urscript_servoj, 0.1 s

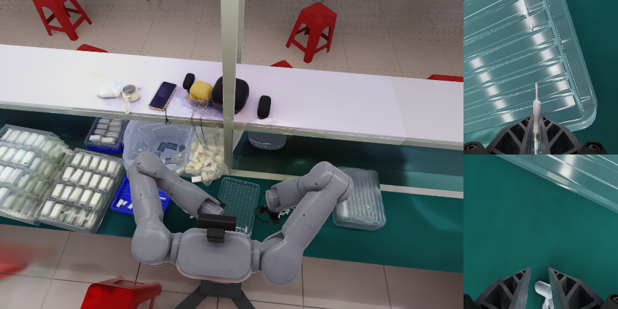R joints 33 -61 -83 -124 52 19 12, 254 -229 73, -1 -2 -100, 96 27 -1, 14. L joints 0 -66 41 -129 -50 58 2, 217 36 65, 17 -10 -98, -87 46 -19, 5. Camera -106 -47 1334, 48 3 -88, 10 -100 1
servoj([0.5788, -1.0732, -1.4531, -2.1604, 0.9040, 0.3316, 0.2042]) # right
rq_move(212) # right
servoj([0.0035, -1.1448, 0.7239, -2.2492, -0.8772, 1.0127, 0.0350]) # left
rq_move(241) # left

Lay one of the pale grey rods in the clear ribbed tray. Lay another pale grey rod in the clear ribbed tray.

servoj([0.6752, -1.0300, -1.6381, -2.0457, 0.6817, 0.0806, 0.2883]) # right
rq_move(213) # right
servoj([0.0974, -1.3089, 0.6750, -2.1881, -1.6046, 1.0359, 0.7362]) # left
rq_move(255) # left
